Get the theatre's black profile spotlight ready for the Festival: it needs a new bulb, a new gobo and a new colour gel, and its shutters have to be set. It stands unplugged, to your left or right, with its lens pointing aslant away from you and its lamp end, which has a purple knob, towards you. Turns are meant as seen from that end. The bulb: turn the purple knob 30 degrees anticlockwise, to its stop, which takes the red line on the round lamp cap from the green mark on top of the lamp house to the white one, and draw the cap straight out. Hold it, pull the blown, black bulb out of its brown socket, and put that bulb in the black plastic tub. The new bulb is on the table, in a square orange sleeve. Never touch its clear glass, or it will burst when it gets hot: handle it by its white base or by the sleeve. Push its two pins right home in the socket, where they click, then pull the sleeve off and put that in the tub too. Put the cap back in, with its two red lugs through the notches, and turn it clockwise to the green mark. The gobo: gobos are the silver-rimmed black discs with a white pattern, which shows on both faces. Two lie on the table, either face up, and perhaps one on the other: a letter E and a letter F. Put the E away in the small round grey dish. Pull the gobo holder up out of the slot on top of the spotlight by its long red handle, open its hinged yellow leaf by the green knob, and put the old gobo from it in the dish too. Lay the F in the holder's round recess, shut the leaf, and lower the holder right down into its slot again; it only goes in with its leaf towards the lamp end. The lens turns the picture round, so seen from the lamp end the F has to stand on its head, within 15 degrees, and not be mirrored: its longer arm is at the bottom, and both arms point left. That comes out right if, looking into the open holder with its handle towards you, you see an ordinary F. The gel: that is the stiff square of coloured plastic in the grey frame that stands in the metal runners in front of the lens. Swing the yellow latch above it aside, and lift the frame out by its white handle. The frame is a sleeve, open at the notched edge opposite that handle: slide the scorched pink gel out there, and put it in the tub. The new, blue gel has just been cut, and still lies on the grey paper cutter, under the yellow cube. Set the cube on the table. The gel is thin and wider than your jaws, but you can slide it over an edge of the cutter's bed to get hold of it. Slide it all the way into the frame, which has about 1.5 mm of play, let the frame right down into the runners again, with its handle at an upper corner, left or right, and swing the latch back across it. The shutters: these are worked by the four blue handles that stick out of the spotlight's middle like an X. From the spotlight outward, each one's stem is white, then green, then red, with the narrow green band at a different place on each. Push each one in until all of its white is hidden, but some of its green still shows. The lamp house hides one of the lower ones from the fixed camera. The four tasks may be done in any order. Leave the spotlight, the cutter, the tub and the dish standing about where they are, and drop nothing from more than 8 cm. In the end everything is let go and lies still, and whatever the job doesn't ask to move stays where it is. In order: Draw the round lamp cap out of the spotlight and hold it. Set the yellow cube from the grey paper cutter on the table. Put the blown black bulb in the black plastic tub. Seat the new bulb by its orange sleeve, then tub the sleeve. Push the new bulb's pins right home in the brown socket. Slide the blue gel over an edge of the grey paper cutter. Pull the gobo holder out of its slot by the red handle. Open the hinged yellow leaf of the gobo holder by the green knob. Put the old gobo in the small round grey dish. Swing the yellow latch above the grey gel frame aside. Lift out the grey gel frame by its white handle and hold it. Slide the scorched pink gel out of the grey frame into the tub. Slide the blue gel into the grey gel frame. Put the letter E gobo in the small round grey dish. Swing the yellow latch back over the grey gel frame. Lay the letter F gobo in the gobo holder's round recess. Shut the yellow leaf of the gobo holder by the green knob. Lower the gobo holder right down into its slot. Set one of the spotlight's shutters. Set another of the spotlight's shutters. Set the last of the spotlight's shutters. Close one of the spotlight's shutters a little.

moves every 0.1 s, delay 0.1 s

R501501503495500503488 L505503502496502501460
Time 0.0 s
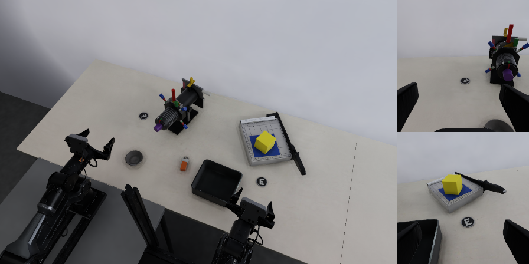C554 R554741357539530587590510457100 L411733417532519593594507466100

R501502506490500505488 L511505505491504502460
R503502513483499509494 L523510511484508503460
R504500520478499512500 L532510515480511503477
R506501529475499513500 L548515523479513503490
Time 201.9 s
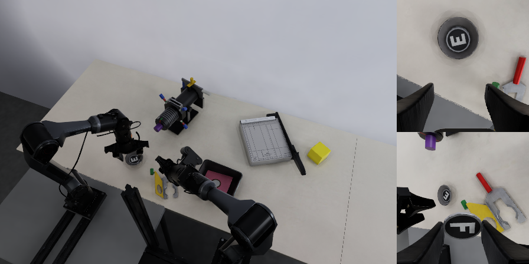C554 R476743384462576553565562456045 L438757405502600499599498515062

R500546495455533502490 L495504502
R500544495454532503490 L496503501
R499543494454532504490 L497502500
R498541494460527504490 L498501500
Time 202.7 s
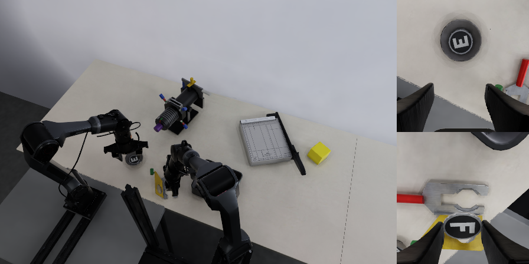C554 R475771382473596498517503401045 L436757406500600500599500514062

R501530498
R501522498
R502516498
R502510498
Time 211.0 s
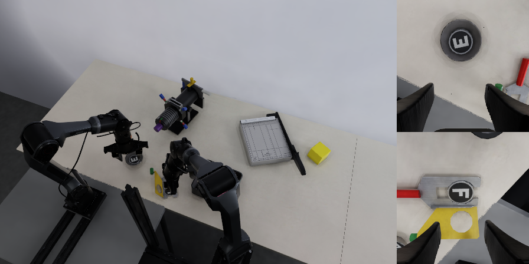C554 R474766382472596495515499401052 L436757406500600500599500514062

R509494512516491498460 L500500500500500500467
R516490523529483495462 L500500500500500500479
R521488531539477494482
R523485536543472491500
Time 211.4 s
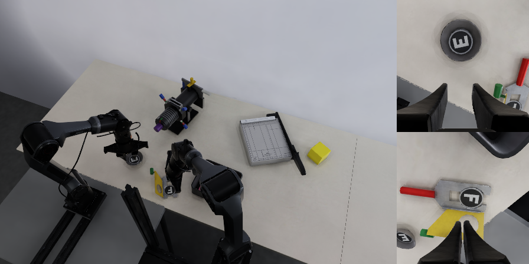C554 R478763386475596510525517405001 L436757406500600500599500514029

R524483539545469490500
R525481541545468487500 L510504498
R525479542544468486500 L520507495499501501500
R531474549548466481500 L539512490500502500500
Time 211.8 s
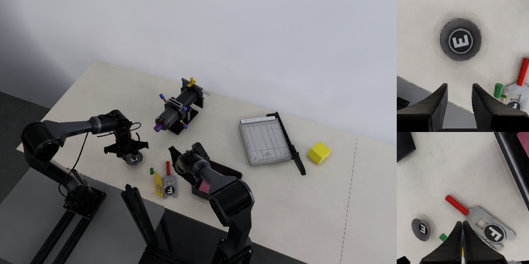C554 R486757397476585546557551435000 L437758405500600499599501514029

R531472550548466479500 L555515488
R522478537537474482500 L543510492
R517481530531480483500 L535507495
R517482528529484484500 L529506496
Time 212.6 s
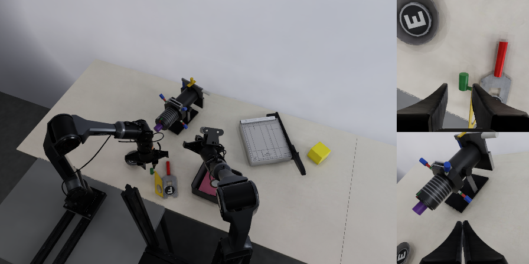C554 R505744424467543584592536518000 L455765400499600499599502512029

R522475538538477480500 L505498501
R517476530532481485500 L505498501
R507485516520487492500 L504498501
R501491507511493496500 L502499501
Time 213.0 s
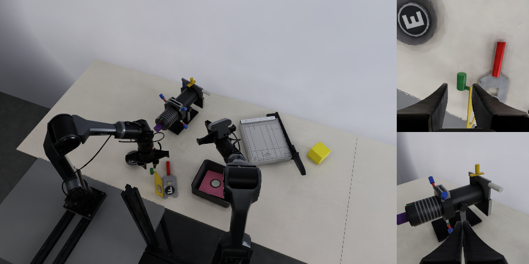C554 R513738436453519586588504547000 L456765400499600499599501512029

R498496501505497499500
R498498500503498500500
R498498500
R498498500
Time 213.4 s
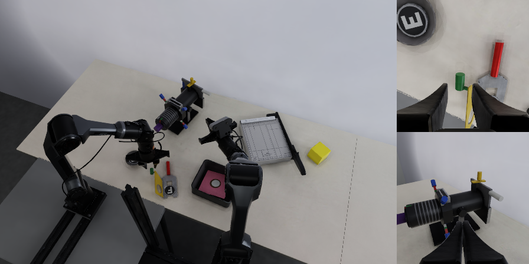C554 R513737437450516585586499550000 L456764400499600500599501512029

hold
hold
hold
hold
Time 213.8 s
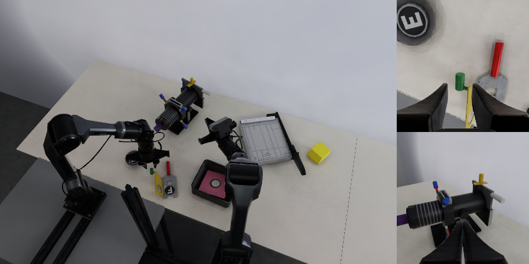C554 R513736437449514585586499551000 L456764400499600500599501512029

hold
L500505501
L500511501500500499500
L499519502
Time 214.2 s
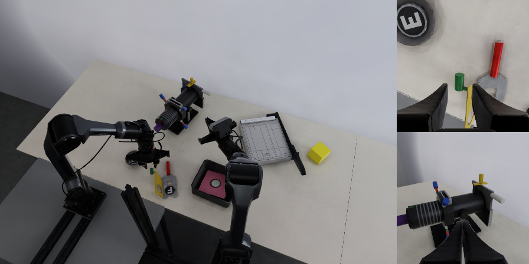C554 R513736437449514585586499551000 L457765400500600500599500512029

L497525501500501499500
L496524500
L496520500
L497514500
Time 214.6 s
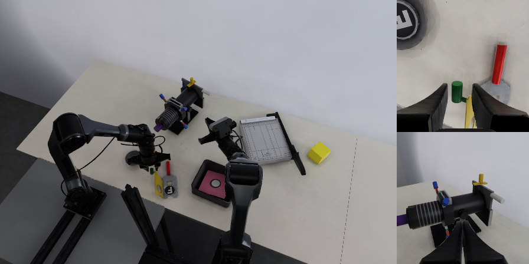C554 R513736437449514585586499551000 L457772401502600501599498512029

L497510500
L496506500
L495504499
L495503499
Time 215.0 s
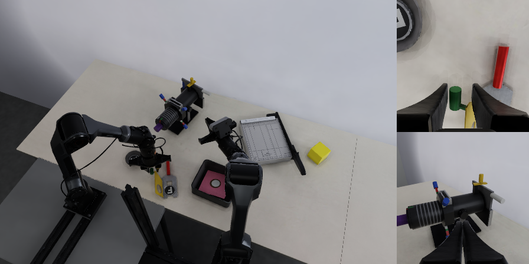C554 R513736437449514585586499551000 L458774401502600501599498512029

L495503499
L495502499
L495502499
L496502499
L497501500
hold
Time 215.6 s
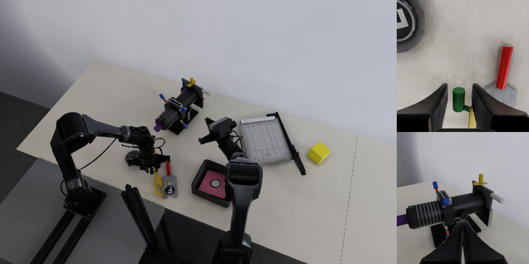C554 R513736437449514585586499551000 L456775401501600501599499511029

hold
hold
hold
L500500499499500500481
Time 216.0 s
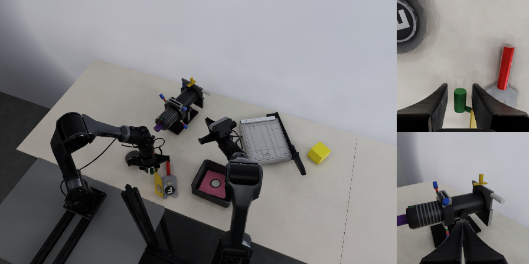C554 R513736437449514585586499551000 L456775401501600501599499511029

L500500500499500500481
L500500500500500500490
hold
hold
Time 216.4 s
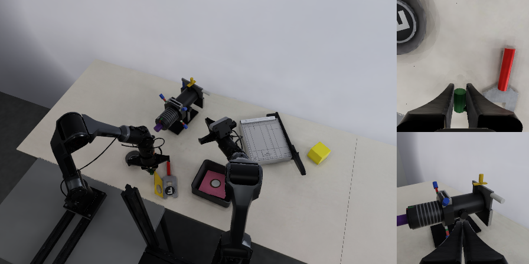C554 R513736437449514585586499551000 L456775401501600500599499511014

hold
L501500499500500500505
hold
L502497500500500501500
L504494500499499502500
L509490501
L512486502499499502500
L515486501
L516488501
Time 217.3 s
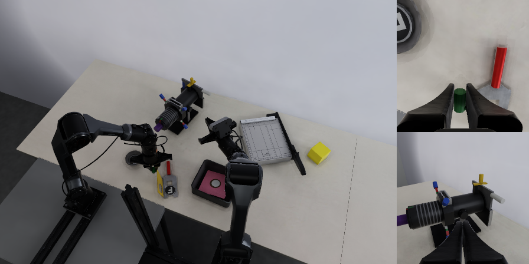C554 R513736437449514585586499551000 L459772402500600500599500511014

L517491501
L518493501
L519496501
L520497501
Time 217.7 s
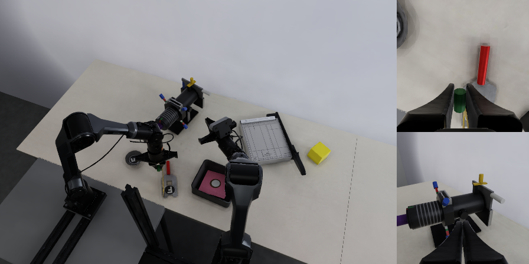C554 R513736437449514585586499551000 L464770403499600499599501512014

L520501501
L519503501
L518506501
L518509501
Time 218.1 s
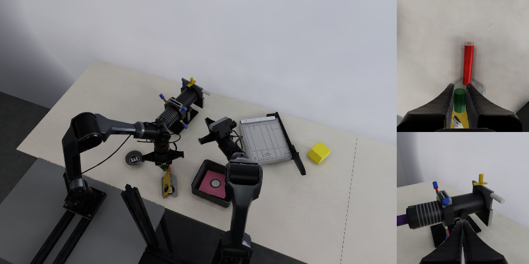C554 R513736437449514585586499551000 L470771403499600499599501512014

L517511501
L515513501
L513514501
L512514501
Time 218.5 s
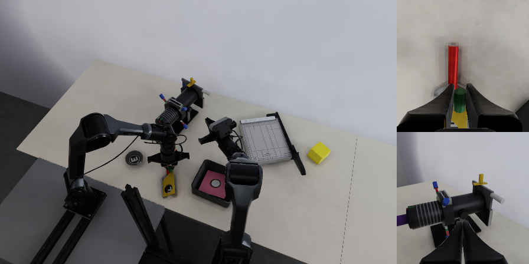C554 R513736437449514585586499551000 L475775404499600499599501512014

L510513500
L509511500
L508509500
L507507500
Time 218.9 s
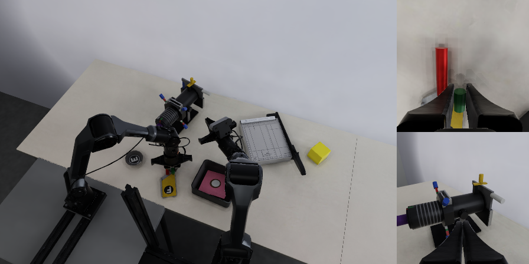C554 R513736437449514585586499551000 L478780404498600499599502512014

L505504500
L504504499
L504504499
L504504499
L504503499
L504504499
L503503499
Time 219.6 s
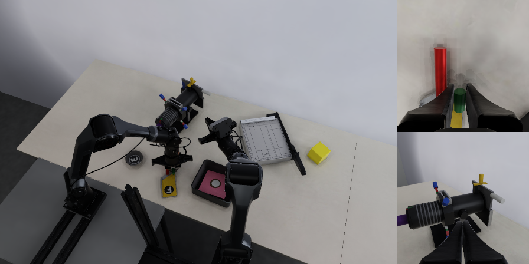C554 R513736437449514585586499551000 L478780404498600499599502512014

L502503499
L502503499
L502503499
L502503499
L502503499
L502503499
L501503499
L501503499
L501503499
L501503499
L501503499501500499515
L501503499501500499515
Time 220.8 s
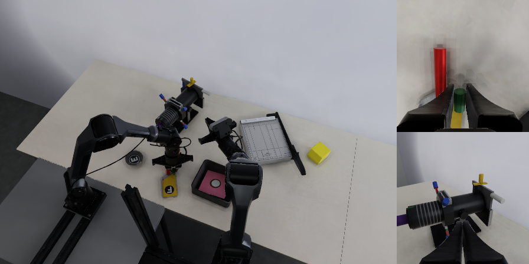C554 R513736437449514585586499551000 L479780404498600499599502512016

L500502499500500500510
L498496501
L497494501
L498494501
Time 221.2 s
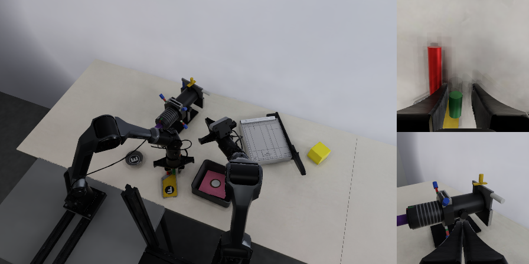C554 R513736437449514585586499551000 L480782404499600499599501512028

L499495502
L500495502
L501496501
L501486501
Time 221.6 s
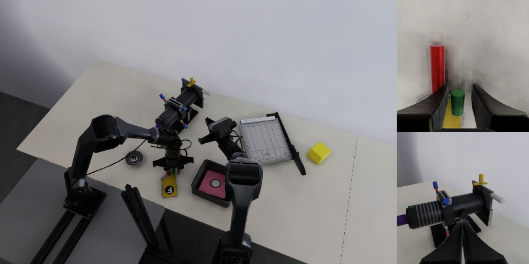C554 R513736437449514585586499551000 L479782403498600499599502512028

L501476501
L492466510499501497500
L483461519497501495500
L477482525495501497500
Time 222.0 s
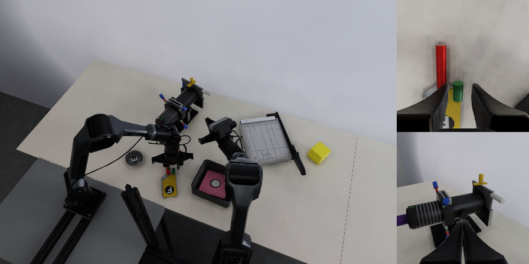C554 R513736437449514585586499551000 L478774405501600499599500512028

L474505523492501500500
L482515512493501502500
L490513503495501502500
L495509498497500502500
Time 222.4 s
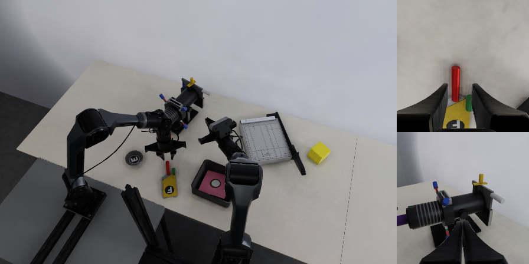C554 R513736437449514585586499551000 L472771414503600494599498511028

L497507496
L497507496
L498507496
L498506497
L499503498
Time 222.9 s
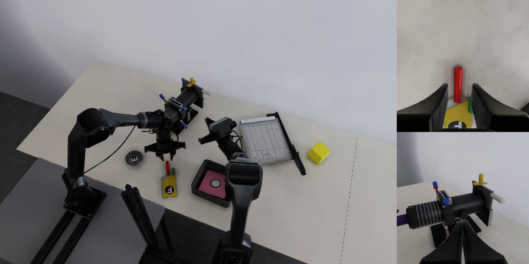C554 R513736437449514585586499551000 L472772413502600493599499511028

hold
hold
hold
L500506499500500500508
L500512498500500500508
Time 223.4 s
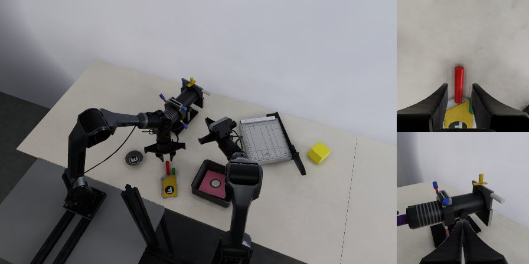C554 R513736437449514585586499551000 L471773413501600492599500511030

L500520497500500500505
L502526497
L505524498
L505520499
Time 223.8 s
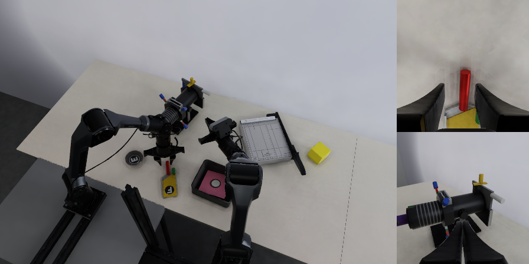C554 R513736437449514585586499551000 L470779411499600490599502512036

L505513500
L505509500
L504505500
L504502500
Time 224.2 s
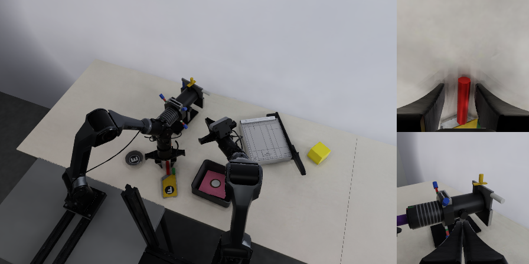C554 R513736437449514585586499551000 L470784411500600491599501512036

L504501500
L503501500
L503501500
L503501500
L503500500
L503501499
L502501499
L501500500
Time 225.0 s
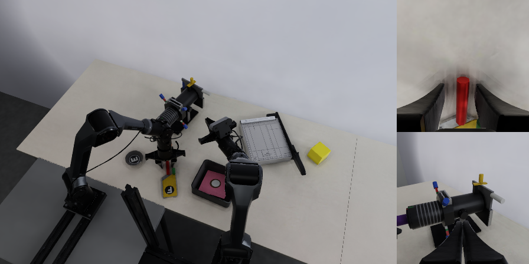C554 R513736437449514585586499551000 L471784411500600491599501511036

hold
hold
hold
L499500500500499500464
L499500500500499500464
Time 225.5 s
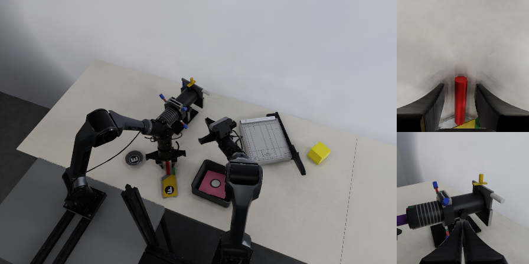C554 R513736437449514585586499551000 L471784411501600492599500511029

L498500500500499500478
L498500500500500500488
L498500500500500500488
L498500500500500501488
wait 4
L499492500
L499484500
L498465504502500497490
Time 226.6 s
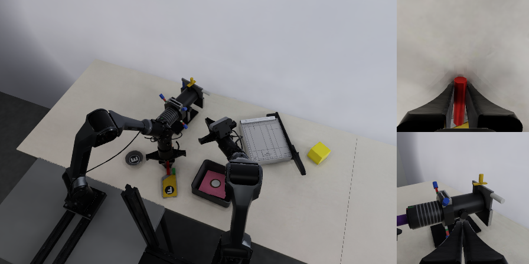C554 R513736437449514585586499551000 L471784411501600492599500511014

L499447510505500492490
L500430524513501482490
L499422537519503474490
L499418547526505470490
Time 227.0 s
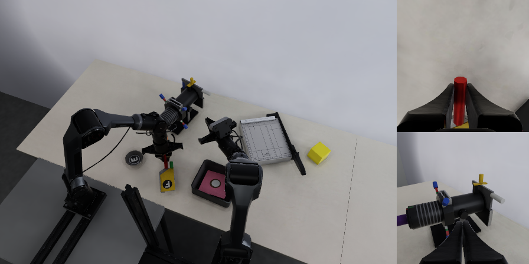C554 R513736437449514585586499551000 L469769413510599498599490511014

L502415552532507468490
L505414553537507470490
L506412554540508472490
L507412556543508477490
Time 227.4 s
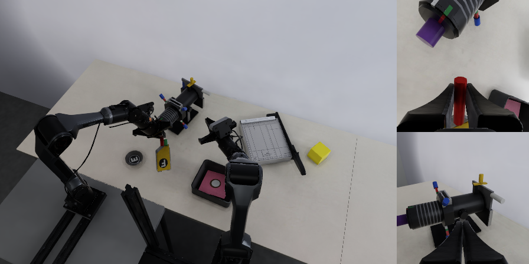C554 R513736437449514585586499551000 L468745428540588526591459495014

L507410558547507480490
R483503501 L508418554545506486490
R465505501 L508426549543504490490
R451507501 L513426556552503497490
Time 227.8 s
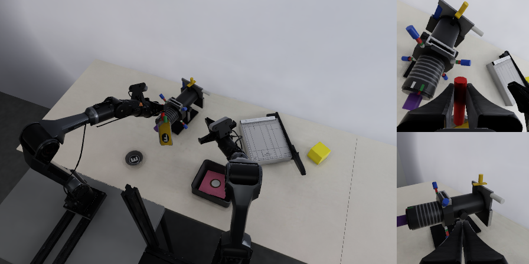C554 R511736438450514585586499551000 L470724445558561554581453466014

R446509501 L519421565562503501490
R465508500 L522435562561500507490
R483505501 L522450552554497509490
R496502501 L515470532535496506490
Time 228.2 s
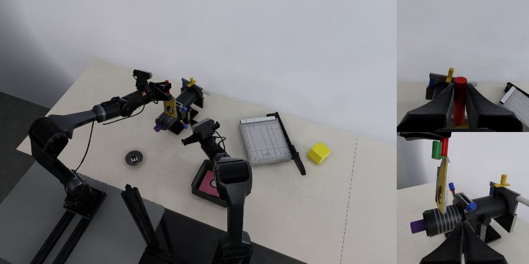C554 R496738438449514585585499552000 L476710464560526576580484442014

L511482516521498502490
R498501500 L506486506512499498490
R498501500 L504487503508499496490
R498501500 L503486502506500496490
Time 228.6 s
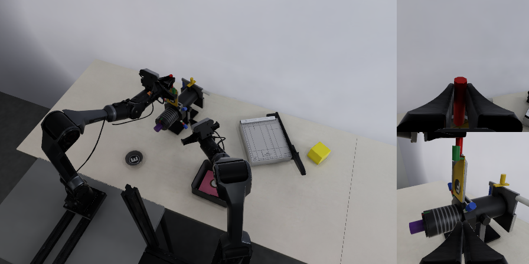C554 R496739438450514585586499551000 L478710469557514581581500442014

L503486503505500497490
L503486503505500497490
L502486503504500497490
L502486503504500497490
